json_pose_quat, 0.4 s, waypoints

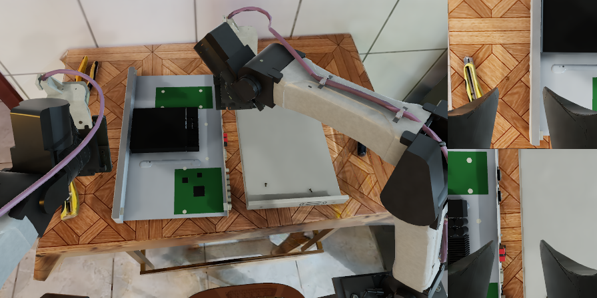R 418 -26 143, 67 -8 -73, -5 -100 6, 50. L 302 273 154, 76 -2 -64, -2 -100 0, 50. Camera -15 72 704, 48 -9 -87, -10 -99 4
{"right": {"position": [0.418, -0.026, 0.143], "rotation": [0.037, 0.931, -0.013, 0.362], "gripper": 0.050}, "left": {"position": [0.302, 0.273, 0.154], "rotation": [0.004, 0.907, -0.011, 0.422], "gripper": 0.050}}

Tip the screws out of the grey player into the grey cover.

{"right": {"position": [0.419, -0.017, 0.151], "rotation": [0.014, 0.932, -0.011, 0.362]}, "left": {"position": [0.302, 0.273, 0.158], "rotation": [0.003, 0.906, -0.014, 0.423]}}
